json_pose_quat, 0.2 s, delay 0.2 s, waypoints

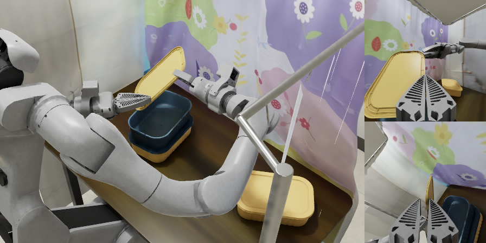R 520 23 357, 12 97 -21, 59 -24 -77, 24. L 434 91 265, 78 -63 7, -63 -78 2, 0. Camera -289 -806 1255, 51 51 -69, 71 -70 0
{"right": {"position": [0.520, 0.023, 0.357], "rotation": [0.583, -0.749, -0.204, -0.241], "gripper": 0.024}, "left": {"position": [0.434, 0.091, 0.265], "rotation": [0.251, 0.645, -0.221, 0.687], "gripper": 0.000}}

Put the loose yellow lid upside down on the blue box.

{"right": {"position": [0.524, 0.020, 0.358], "rotation": [0.579, -0.751, -0.203, -0.245], "gripper": 0.000}, "left": {"rotation": [0.247, 0.646, -0.219, 0.688]}}
